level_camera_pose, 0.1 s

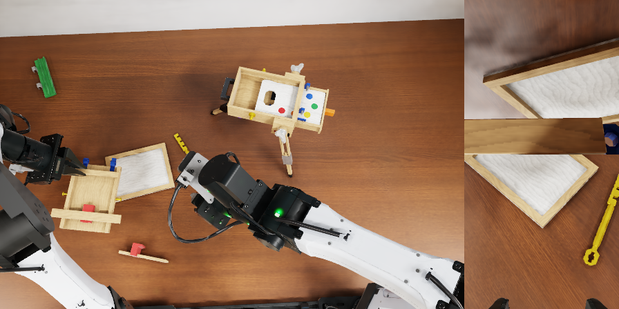R -58 718 210, -55 74 39, 55 -3 84, 35. L -336 808 280, 55 84 -2, 9 -3 100, 12. Camera 896, 0 93 37, 100 0 0
R485679303445574539555497584035 L416702320555584498509497600012

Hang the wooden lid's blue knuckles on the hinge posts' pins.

R486678296439572533543494590036 L427699324556583497511496599000
